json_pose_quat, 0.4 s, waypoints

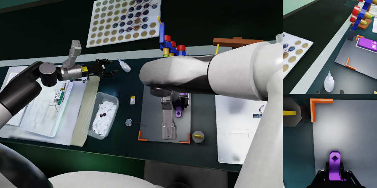R 341 -52 23, -4 0 -100, -4 100 0, 22. L 496 236 76, 39 -68 -62, -87 -49 0, 46. Camera 145 -199 773, 29 36 -89, 11 -93 -34
{"right": {"position": [0.341, -0.052, 0.023], "rotation": [0.021, 0.018, -1.000, 0.001], "gripper": 0.022}, "left": {"position": [0.496, 0.236, 0.076], "rotation": [0.221, 0.778, -0.452, 0.376], "gripper": 0.046}}

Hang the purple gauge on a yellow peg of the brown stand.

{"right": {"position": [0.331, -0.051, 0.069], "rotation": [0.037, -0.080, -0.989, -0.115], "gripper": 0.000}, "left": {"position": [0.496, 0.235, 0.076], "rotation": [0.220, 0.778, -0.452, 0.376]}}
